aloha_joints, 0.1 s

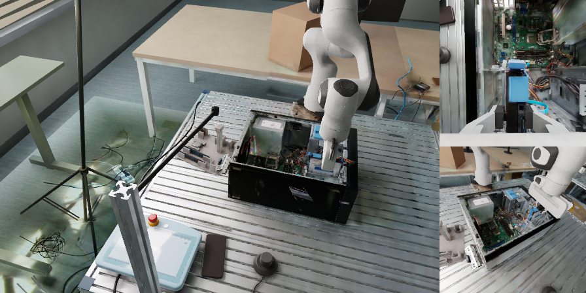R joints 27 25 16 -107 -8 131 145, 475 424 210, 0 1 -100, -79 -61 -1, 23. Camera 1258 901 988, -44 -62 -65, -82 58 0
[0.465, 0.439, 0.285, -1.868, -0.148, 2.291, 2.523, 0.30]

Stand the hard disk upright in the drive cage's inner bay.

[0.481, 0.475, 0.274, -1.849, -0.170, 2.303, 2.543, 0.00]
